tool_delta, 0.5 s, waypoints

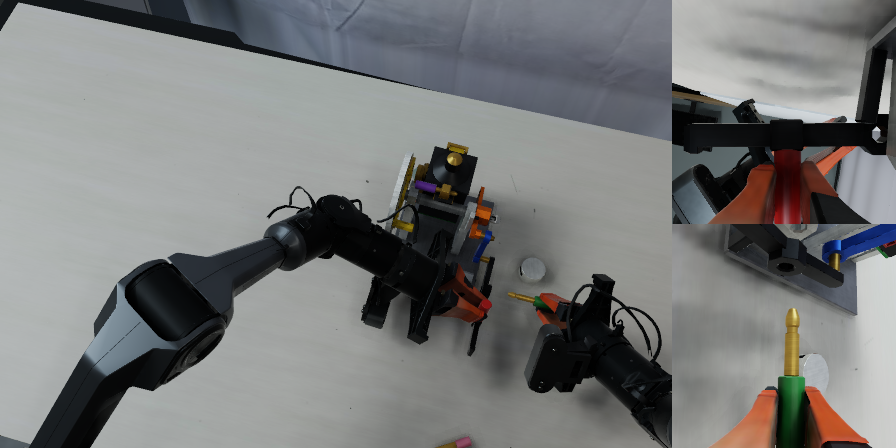R 290 843 271, -31 61 73, 20 -71 68, 14. L 183 814 260, 86 38 -35, 30 18 94, 13. Camera 895, 0 91 42, 100 0 0

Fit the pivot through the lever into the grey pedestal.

R500500500500500500486 L497504497500500499487
